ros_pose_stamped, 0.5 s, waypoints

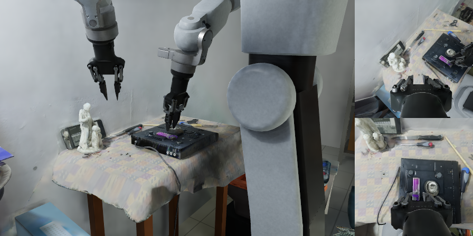R 332 8 72, 23 2 -97, 6 -100 -1, 30. L 399 182 190, 27 -32 -91, -76 -65 0, 28. Camera -238 682 352, 60 -75 -27, -78 -63 0
right_pose: {position: {x: 0.3324, y: 0.0079, z: 0.0716}, orientation: {x: -0.993, y: -0.029, z: -0.118, w: 0.007}}
right_gripper: {position: 0.0300}
left_pose: {position: {x: 0.3990, y: 0.1823, z: 0.1898}, orientation: {x: 0.886, y: -0.410, z: 0.195, w: 0.090}}
left_gripper: {position: 0.0276}

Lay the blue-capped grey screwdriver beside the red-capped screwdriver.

right_pose: {position: {x: 0.3578, y: -0.0670, z: 0.0841}, orientation: {x: -0.996, y: 0.023, z: -0.054, w: 0.062}}
right_gripper: {position: 0.0315}
left_pose: {position: {x: 0.3989, y: 0.1823, z: 0.1897}, orientation: {x: 0.886, y: -0.410, z: 0.196, w: 0.090}}
left_gripper: {position: 0.0282}
